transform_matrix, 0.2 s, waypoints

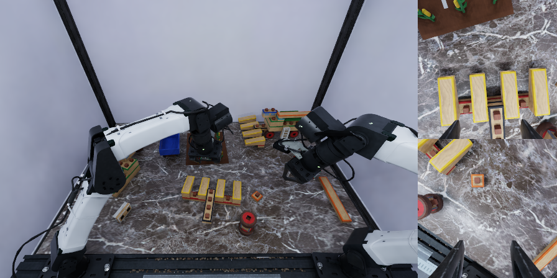R 196 -240 200, 32 25 -91, 62 -79 0, 42. L 291 12 155, 22 -11 -97, -19 -98 7, 57. Camera -179 3 660, 76 1 -65, 0 -100 -1
right matrix: 0.717 0.618 0.324 0.196 0.564 -0.787 0.251 -0.240 0.410 0.003 -0.912 0.200; gripper: 0.042
left matrix: 0.957 -0.194 0.217 0.291 -0.173 -0.978 -0.113 0.012 0.234 0.071 -0.970 0.155; gripper: 0.057

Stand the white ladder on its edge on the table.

right matrix: 0.717 0.617 0.323 0.196 0.564 -0.787 0.251 -0.240 0.409 0.003 -0.912 0.200
left matrix: 0.940 -0.325 0.100 0.271 -0.327 -0.945 0.006 0.104 0.093 -0.039 -0.995 0.169; gripper: 0.058
